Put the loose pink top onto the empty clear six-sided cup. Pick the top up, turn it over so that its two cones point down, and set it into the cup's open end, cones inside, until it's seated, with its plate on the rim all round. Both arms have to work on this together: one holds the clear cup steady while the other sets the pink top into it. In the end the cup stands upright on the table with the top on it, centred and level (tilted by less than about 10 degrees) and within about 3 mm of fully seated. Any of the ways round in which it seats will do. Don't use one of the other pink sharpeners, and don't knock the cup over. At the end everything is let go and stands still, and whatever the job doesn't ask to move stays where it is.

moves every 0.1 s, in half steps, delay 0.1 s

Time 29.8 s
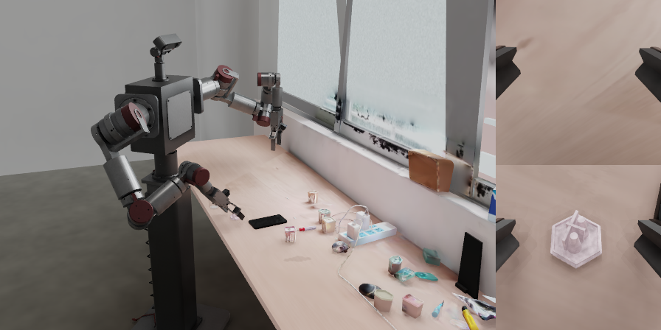C520 R490713687549575544567500426082e409670600 L538680809500600502464502407082e527633853

hold
hold
R500502500500500500484
R500504500500500500484
R500502500500500500460
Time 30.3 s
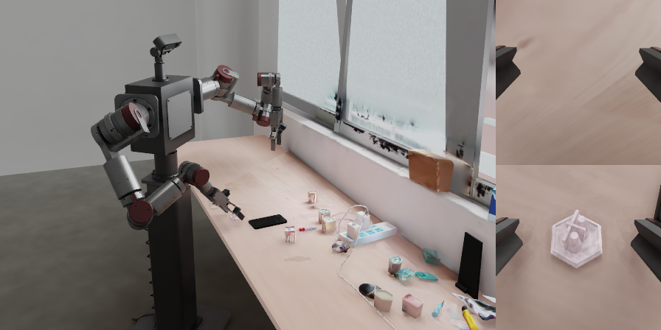C520 R489713687549575544567500426073e409670600 L538680809500600502464502407082e527633853

R500500500500500500460
R500500500500500500466
R500500500500500500484
R500500500500500500486
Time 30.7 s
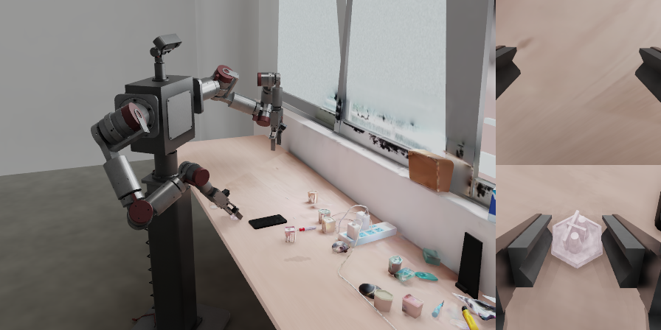C520 R489713688549575544567500426038e409670600 L538680809500600502464502407082e527633853

R500500500500500500486
R500500500500500500486
R500484500
R500466500
R513450501
R527440503
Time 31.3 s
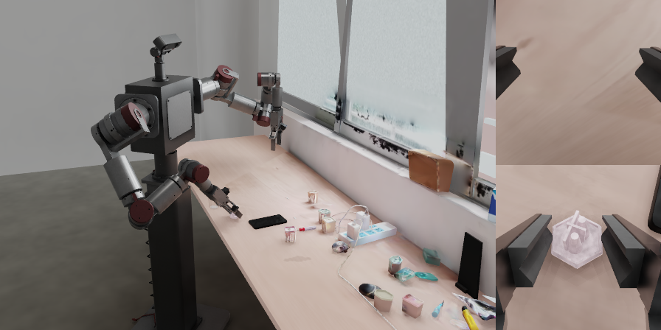C520 R489709687549576543567499426038e411670600 L538680809500600502464502407082e527633853

R518460504
R507486502
hold
hold
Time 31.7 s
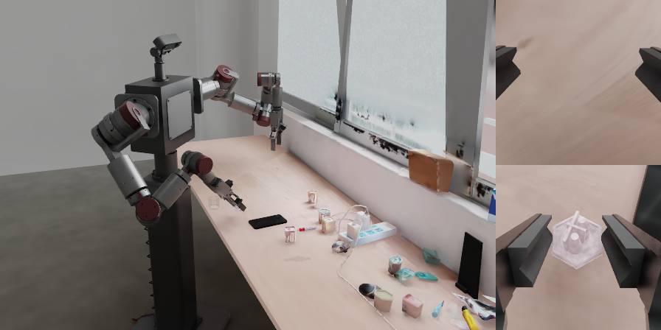C520 R493702687550575544567499426038e417669602 L538680809500600502464502407082e527633853

hold
R499500503501498502490e503500501
R499498503501494504490e503500501
R497494503504488505490e503498501
R496488508507484506490e503498501
R495480510510480505490e503498503
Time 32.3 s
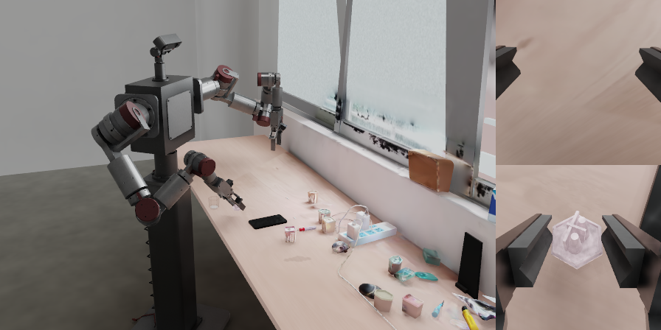C520 R492702688545575548572502431038e417668602 L538680809500600502464502407082e527633853

R496466512514474503490e505498502
R497450514520472501490e506496504
R501434515525472497490e506496504
R504420511529474491490e505496502
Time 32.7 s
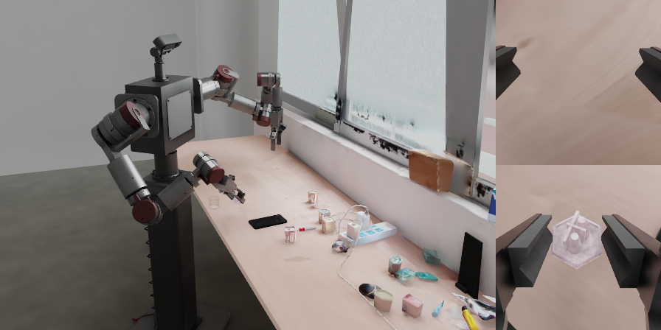C520 R491694691533570564584508447038e418668603 L538680809500600502464502407082e527633853

R509408507534474487490e505496502
R511400500534478483490e507496502
R514396493533482481490e505496502
R512404487531486480490e504496500
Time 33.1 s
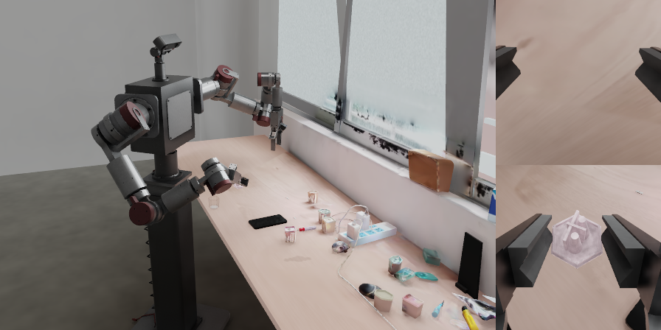C520 R493674692526550583594508466038e419667603 L538680809500600502464502407082e527633853

R513416482527490481490e504498500
R511434483520494484490e504498500
R507460489514496491490e502498499
R500484496505498496490e500500500
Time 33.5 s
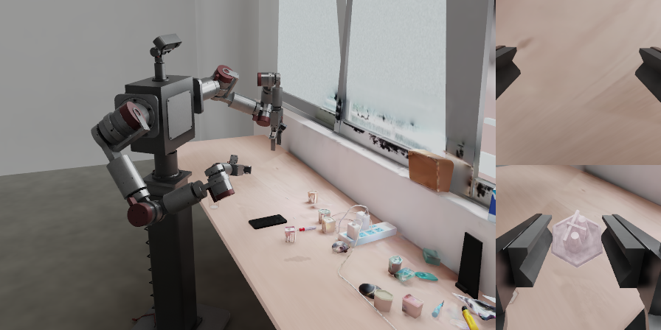C520 R495659689525532591596501473038e420667603 L538680809500600502464502407082e527633853

R499494498
hold
hold
hold
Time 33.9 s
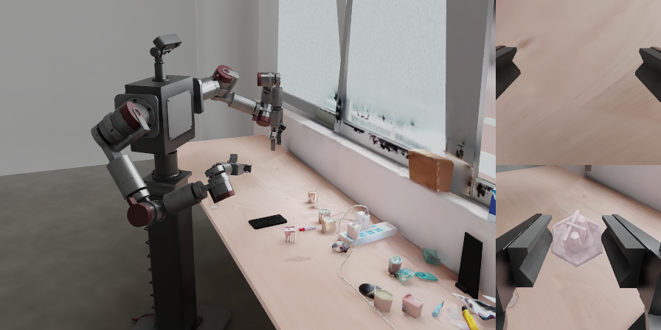C520 R494658689525531592597501474038e420667603 L538680809500600502464502407082e528634853

L499504481496500500500e500504494
L494512432485500501500e502516476
L486520366472498504500e501532451
L471522304460498507500e498546426
L451510260450498508500e489554408
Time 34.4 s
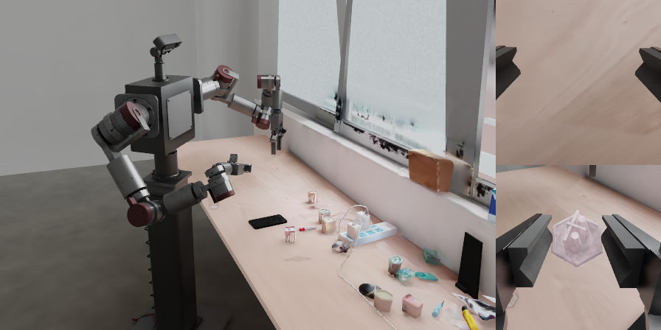C520 R495658689525530592596501474038e420667603 L536683791499599488466488407082e527638846

L428488232441498514500e478560395
L406462221436498517500e467560389
L390434229437498521500e457554386
L379410257440500522500e450546389
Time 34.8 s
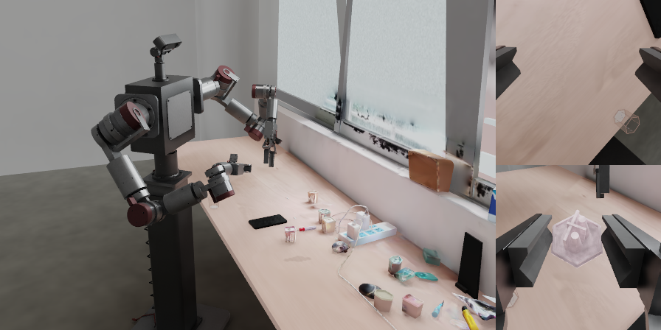C520 R495658689525530592596501474038e420667603 L522678736491585448473448419082e523649826

L380394293444500523500e444538401
L394394337453500522500e448528417
L416410384464502518500e457518437
L448442434479502512500e473510463
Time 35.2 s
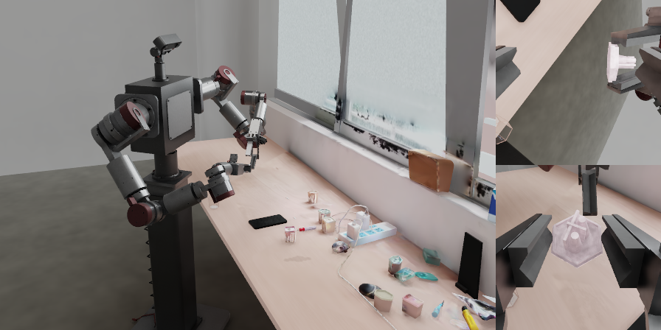C520 R495658689525530592596501474038e420667603 L500658697481558421484419444082e513656808

L478476476491502505500e490502485
L494494496
hold
hold
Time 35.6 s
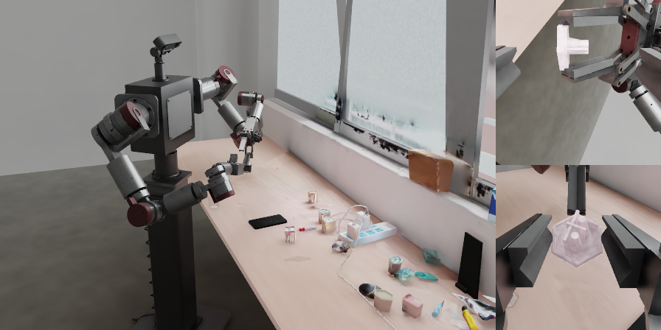C520 R495658689525530592596501474038e420667603 L495653691478552417486414450082e510657803

hold
L494516479501498502500e491502488
L485544442e473508474
L480552435503498501500e469508469
L486528467e482504481
L493506492
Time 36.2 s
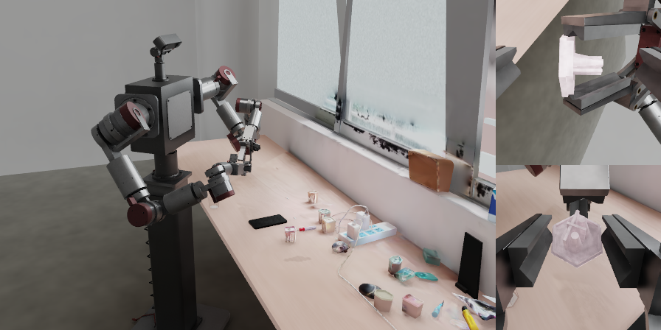C520 R495658689525530592596501474038e420667603 L493661682479553418488415449082e506658801

hold
hold
hold
hold
L500496500500500500480
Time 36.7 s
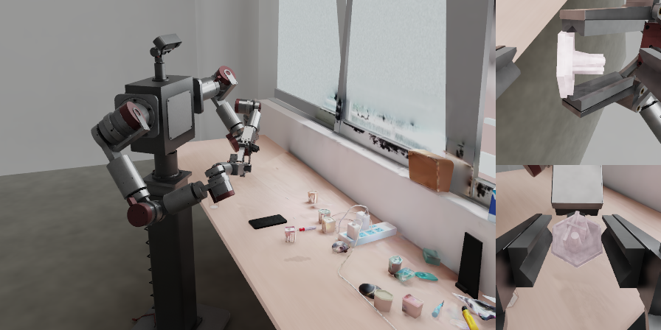C520 R495658689525530592596501474038e420667603 L493661682479553418488415449082e505658800

L497492499500500500480
L497494499500502500460
L500498500500502500460e510496505
L500500500500500500462
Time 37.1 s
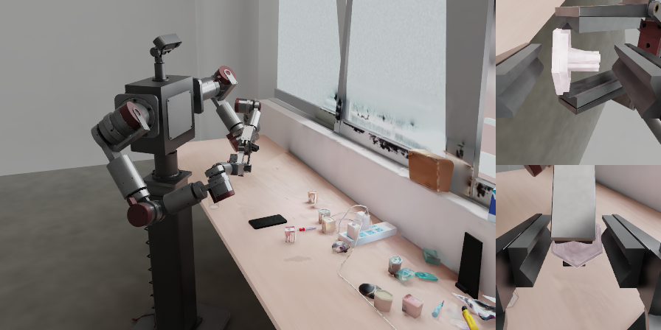C520 R495658689525530592596501474038e420667603 L492660681478552418488415449044e506658800

L502500499500500500480
L500500500500500500490
L500498500500500500490
L500500500500500500490
R500500500500500500540
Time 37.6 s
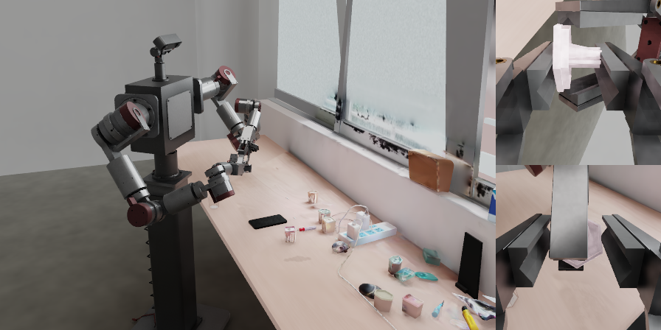C520 R495658689525530592596501474038e420667603 L492660682478553418488415449026e507658800

R500500500500500500540
R500500500500500500537
R500500500500500500519
R500500500500500500506
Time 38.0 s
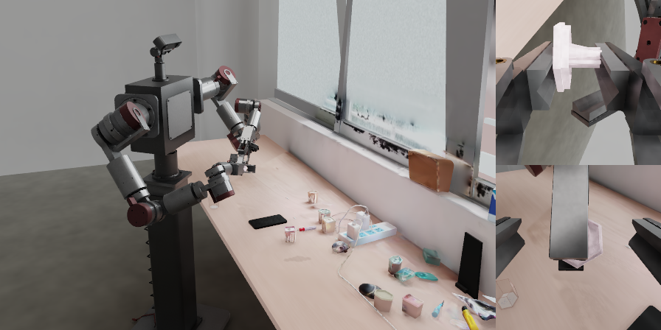C520 R495657689525530592596501474078e420667603 L492660682478553418488415449026e507657800

hold
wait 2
R500498500 L500500500489522464490
R501496497 L500500500479546427490
R500496496 L503502501479552416490
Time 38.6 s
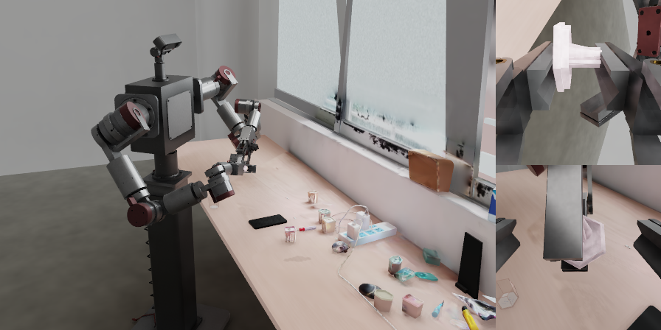C520 R495657689525530592596501474081e420667603 L492660681478552418466417457026e509657801

R499494496 L504500500479552414490
R499494496501500502500 L504500500477552415490
R500494496 L503500503477552417490
R500494496 L505500502477552417490
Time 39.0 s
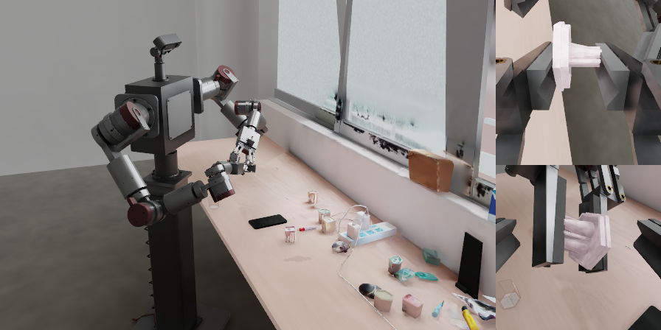C520 R494657688524530592597501474081e421666603 L492660681478552417411454495026e517651806

R500496496 L504500500479548420490
L504500500489528453490
R499496498 L503500501490526455490
R499496498 L502500499483538438490
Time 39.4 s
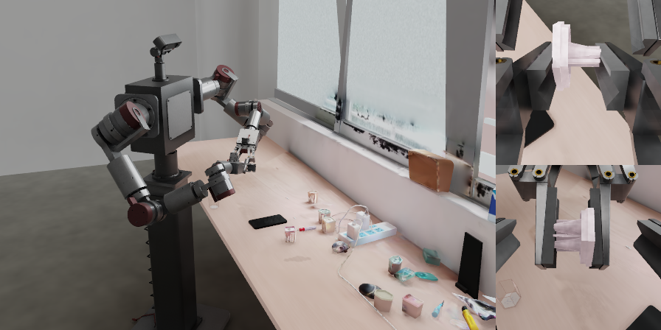C520 R494656688524530592597501474081e421666602 L492660681478552417404502527026e523645809

R499496498 L504500500487532447490
R500496496 L504500500487532449490
R500496496 L502498499483540436490
R499496498503498501500 L503498501485532448490
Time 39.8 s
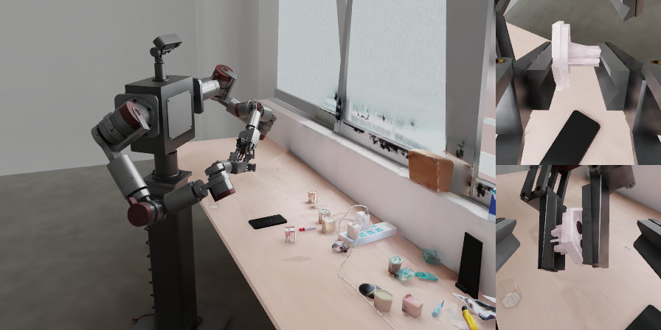C520 R494655687524530592597501474081e421666602 L492660681478552417426545549026e528639810

R499496498 L504500500487532447490
R499496498 L503500501484540435490
R501496497 L503498501486532445490
R501496497 L504498500485532448490
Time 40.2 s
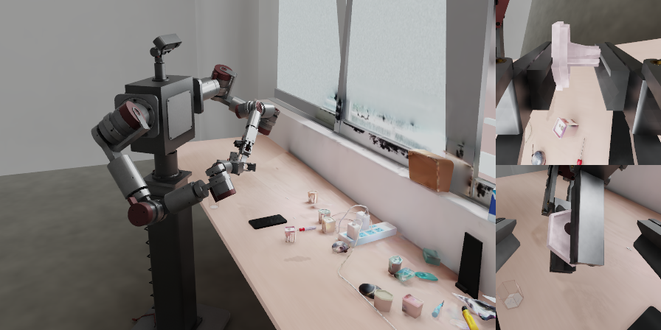C520 R494655687523529593597502475081e422666602 L492660681478552418467575557026e532633812

R499496496 L502500499483540438490
R499496496 L504500500487532447490
L503498501493514475490
L502498499498504494490
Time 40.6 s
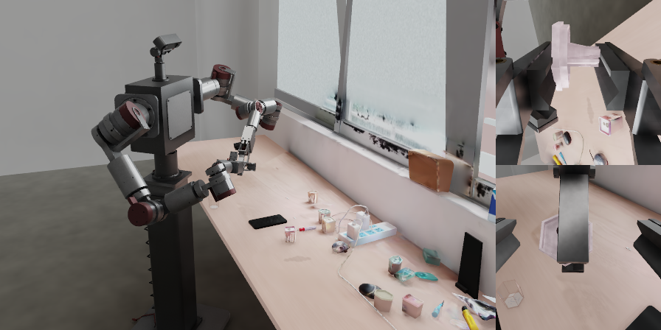C520 R494654686523529593597502475081e422665602 L492660681477552418510585551026e534627813

hold
hold
hold
hold
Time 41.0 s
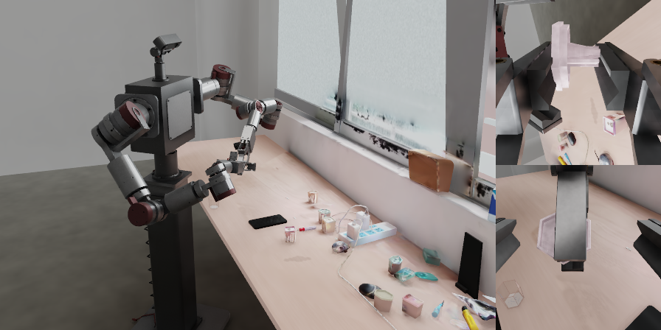C520 R494654686523529593597502475081e422665602 L492659681477552418512586550026e535626813

R498500501500502500485
R496498501500502500485
R496500500498500501488
R496498500
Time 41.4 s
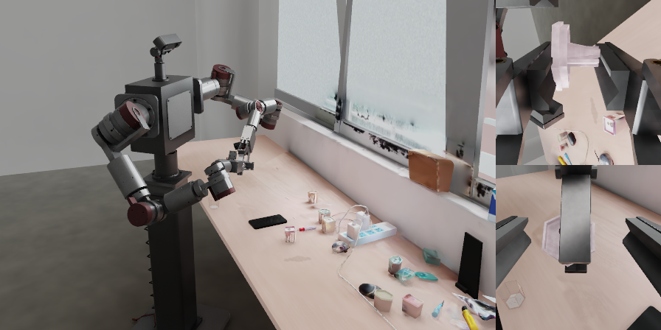C520 R493653686524530593597502475067e421665602 L492659681477552418512586550026e535626813

R496498500500502500500
R496498500
R496500500
R496498500500502500500
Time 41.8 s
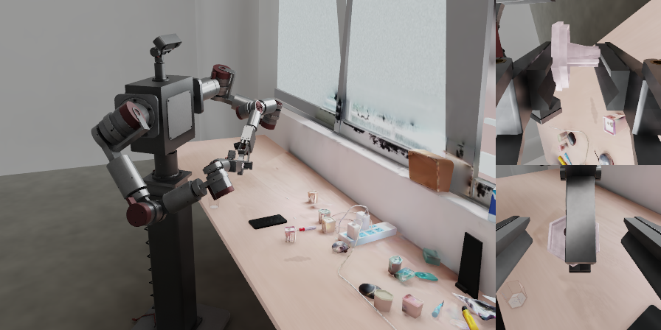C520 R492653686524530592597502474067e421666601 L492659681477552418512586550026e535626813

R496498500
R496500500
hold
R498500501500502500460
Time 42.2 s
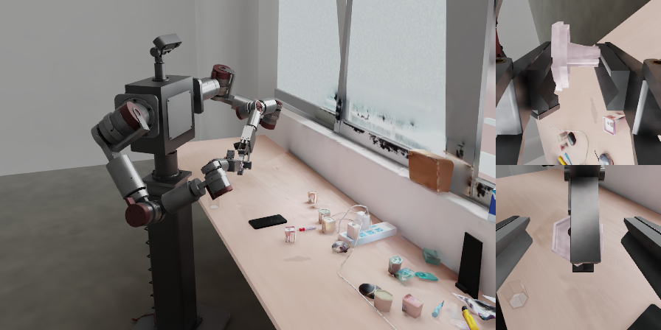C520 R492653686525530592596502473067e420666601 L492659681477552418512586550026e535626813

R500500500500502500460
R500500500500502500467
R500500500500500500486
R500502500500500500486
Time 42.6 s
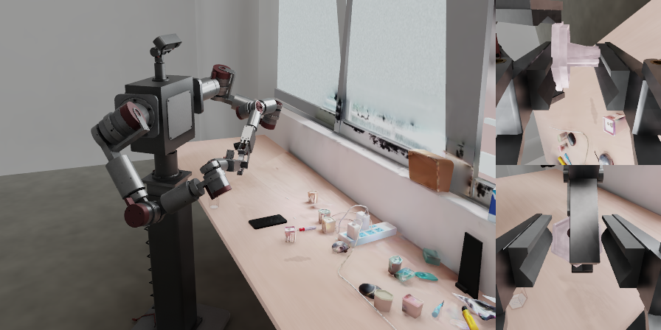C520 R492653686526530592596502472038e419666601 L492659681477552418512586550026e535626813

R500500500500500500486
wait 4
L500500500500500500532
L500500500500500500532
L500500500500500500524
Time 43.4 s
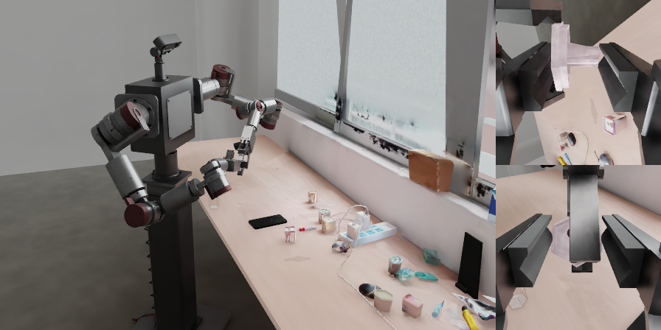C520 R492653686526530592596502472038e419666601 L492659681477552418512586550041e535626813

L500500500500500500507
hold
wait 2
L506486521
L510472545
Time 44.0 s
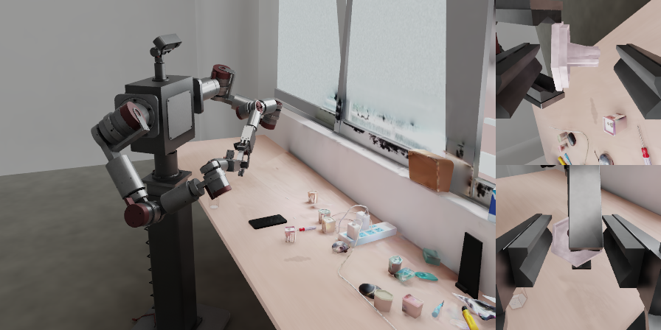C520 R492653686526530592596502472038e419666601 L492659682477552418512586550056e535626814

L518466553
L520466552
L520466552
L518466553
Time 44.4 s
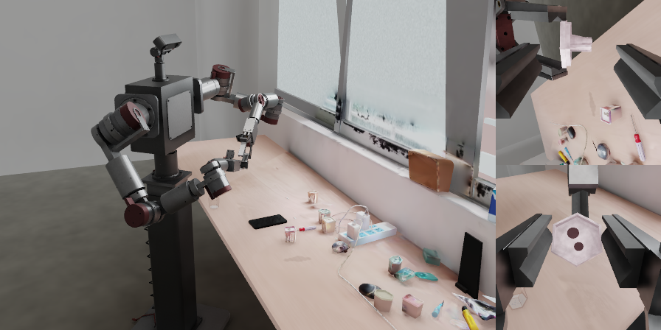C520 R492653686526530592596502472038e419666601 L495653692477552418512585551056e537622823

L512480532
L508494510
hold
Le497510497
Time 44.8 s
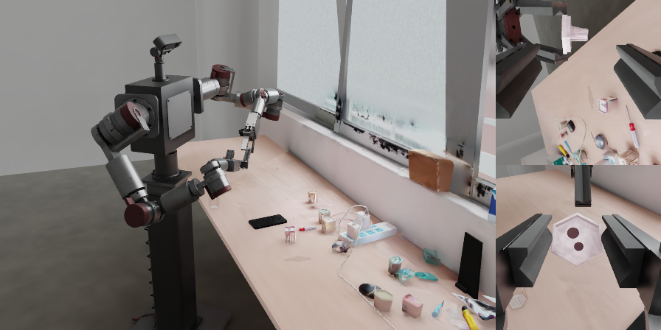C520 R492653686526530592596502472038e419666601 L497649698477552418511585551056e538619829

Le497510497
hold
hold
hold
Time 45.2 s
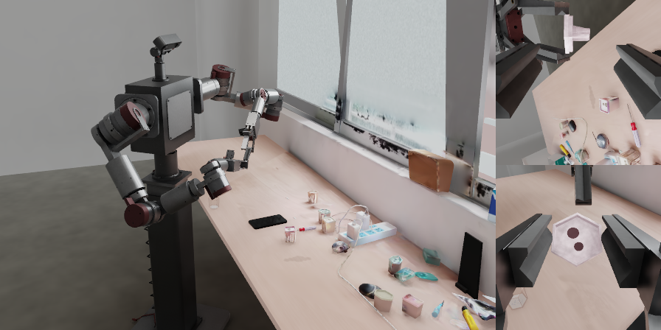C520 R492653686526530592596502472038e419666601 L497649698478552417512586550056e538620829

L496508501502498506500e498510501
L488532509508490521500e491528505
L477564517515482541500e480552516
L464594529522476558500e470572528
L451614540527470571500e457584540
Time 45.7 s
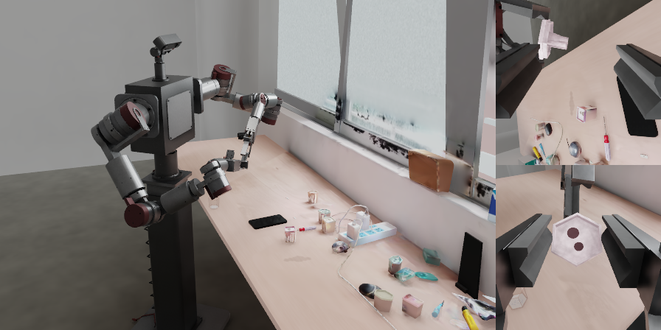C520 R492653686526530592596502472038e419666601 L494658700474553419488581557056e535627831

L440624550531466578500e444590549
L432624558535464581500e435586554
L425618562536464578500e429576556
L426606564536466572500e429564556
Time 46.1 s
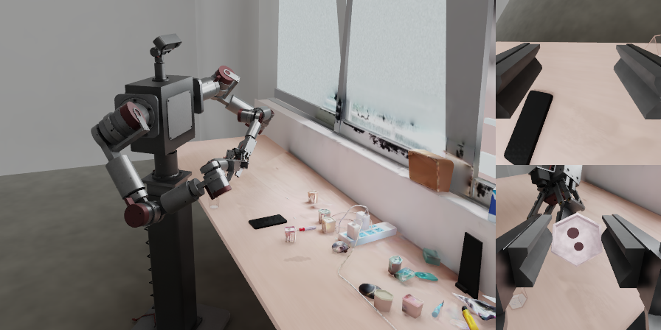C520 R492653686526530592596502472038e419666601 L482682710464553423435545562056e524643840

L433588559531470561500e433550550
L445564546524476547500e447534541
L464540530515486529500e467520525
L486516514506494511500e485508510
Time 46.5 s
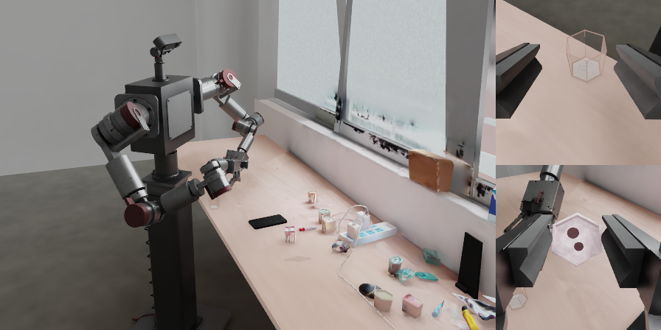C520 R492653686526530592596502472038e419666601 L470697720458553426414503551056e513652849

L497502503
hold
hold
hold
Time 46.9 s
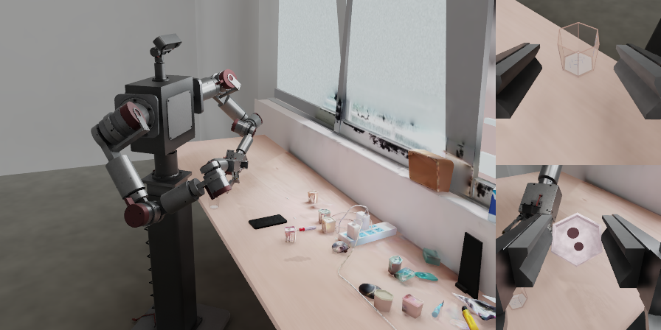C520 R492653686526530592596502472038e419666601 L470699721458553426413500549056e511653849

L495518487e496510484
L479554456e482532458
L462576437e467546435
L456560446e469540445
L475526473e483518472
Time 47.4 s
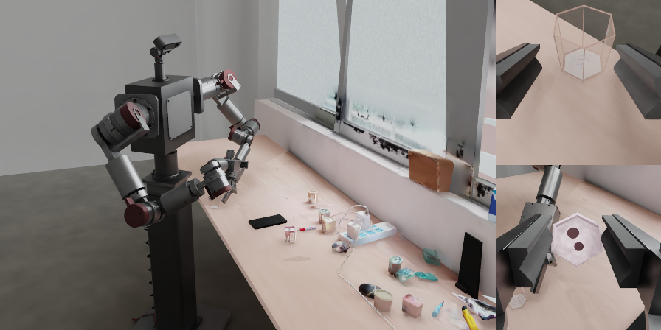C520 R492653686526530592596502472038e419666601 L465709713459553426413500549056e508658843

L493504492
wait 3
L503500501
L504500499
hold
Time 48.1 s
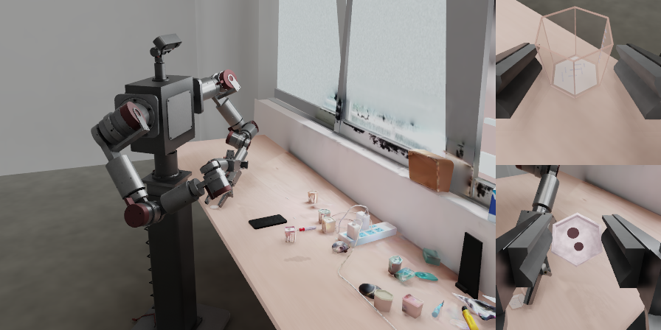C520 R492653686526530592596502472038e419666601 L463711710458553426413500550056e506660839

L502500499500500500477
L500500500500500500477
L500500500500500500485
L500500500500500500494
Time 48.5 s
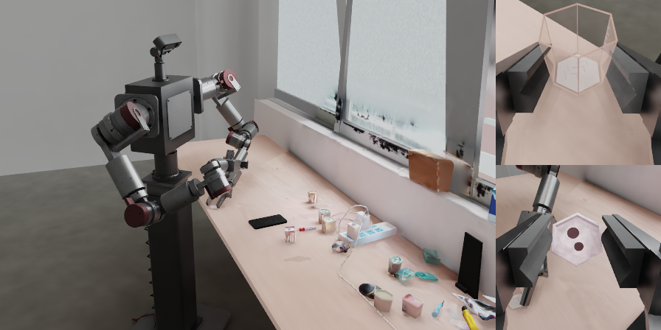C520 R492653686526530592596502472038e419666601 L463711710458553426413500550039e506660839

L500500500500500500494
L500500500500500500494
L500500500500500500504
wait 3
R496506506498500501490e499502503
R487526522492500507490e501504508
R472554545484498514490e504504516
R459576560477496517490e506506521
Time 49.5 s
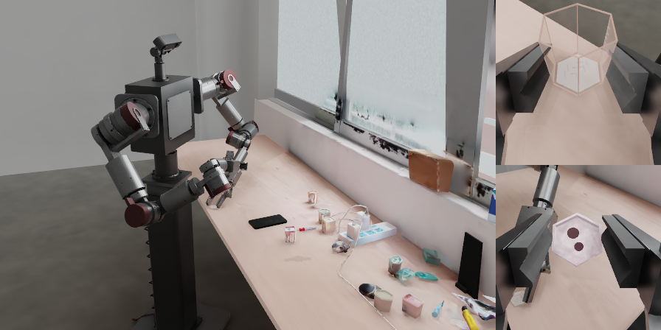C520 R490657688525535590596505472038e419667602 L463711710458553426413500550039e506660839

R448588566470498518490e508506527
R444592566466500517490e510508533
R442590562464502513490e511508536
R444582557467506508490e510508537
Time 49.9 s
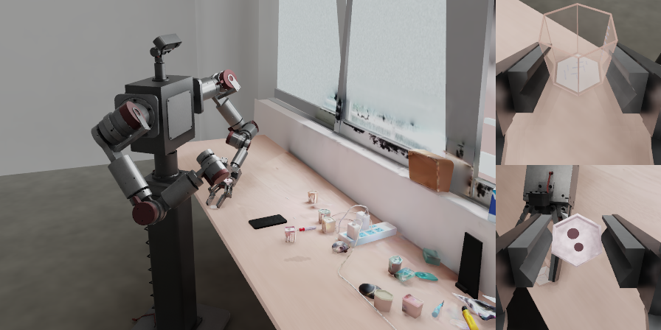C520 R479676701519557580594513469038e421668607 L463711710458553426413500549039e506660839

R450568549469510503490e506506534
R458554541473512497490e508506533
R466536536480512492490e507504531
R473522529486512492490e506504528
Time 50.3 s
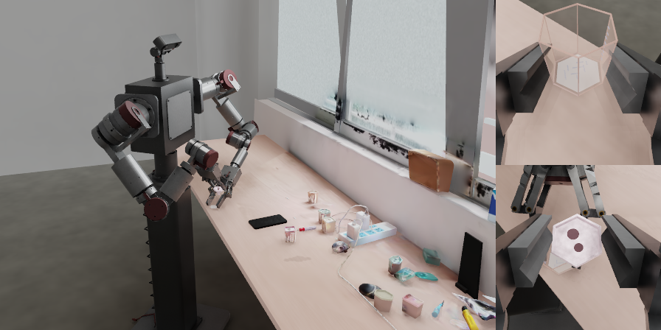C520 R470690710523573565591508458038e422669614 L463711710458553426413500549039e506660839

R481510524490510491490e505502524
R486504520495508491490e505500519
R492500514498504494490e504500511
R498500505e502500506
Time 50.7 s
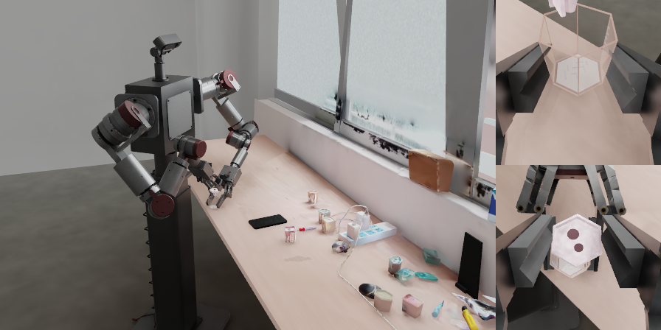C520 R466692714532575558588500452038e423670618 L463711710458553426413500549039e506660839

hold
hold
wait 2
R498514501e490504495
R494542500e468512482
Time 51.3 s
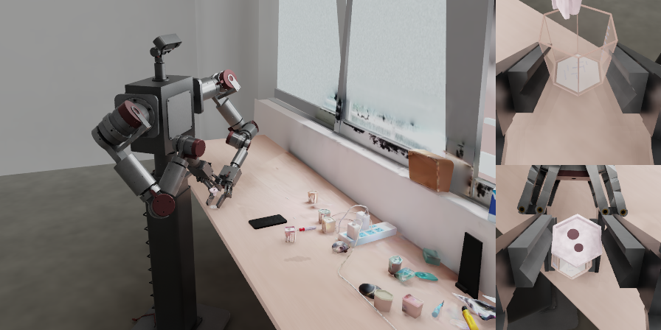C520 R466692715532575558588500452038e422670618 L463711710458553426413500549039e506660839

R489550500e462514478
R492532496e479508489
R497510499
hold
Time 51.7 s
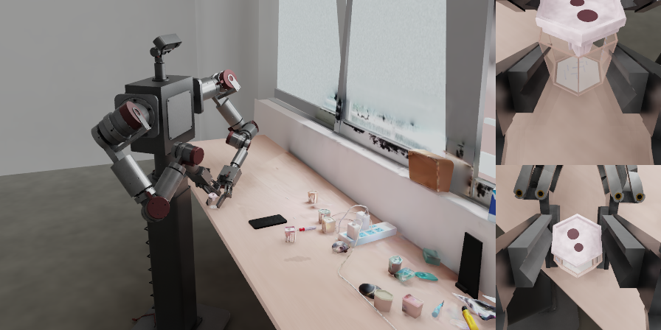C520 R465699715532575558588500452038e417672615 L463711710458553426413500549039e506660839

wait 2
R499506498e495502498
R499518496e485504489
R498524494e484504485
R499514496e490502491
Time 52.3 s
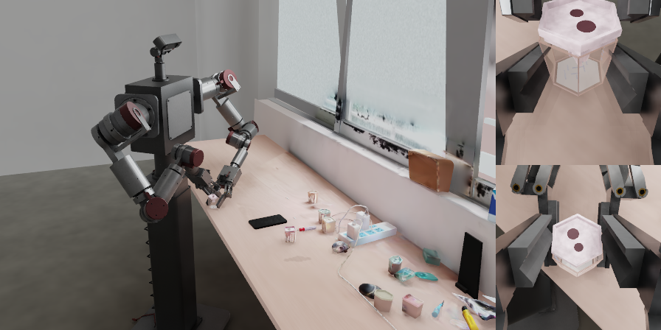C520 R465701715532575558588500452038e416672615 L463711710458553426413500550039e506660839

R501504497
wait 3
R499500498e497500499
R499498496e496502500
R498498494e495502498
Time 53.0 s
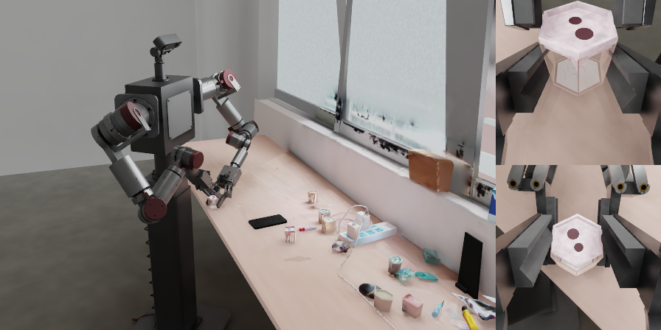C520 R465702715533574559588500452038e415672614 L463711710458553426413500550039e506660839

Re497500497
hold
hold
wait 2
R500500500500500500514
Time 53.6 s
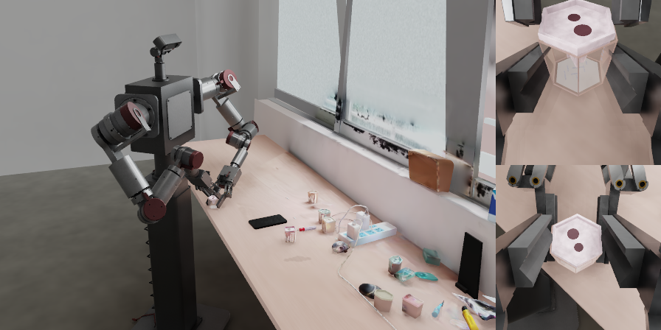C520 R465702714533574558588500452038e415672614 L463711710458553426413500550039e506660839

R500500500500500500513
R500500500500500500510
hold
hold
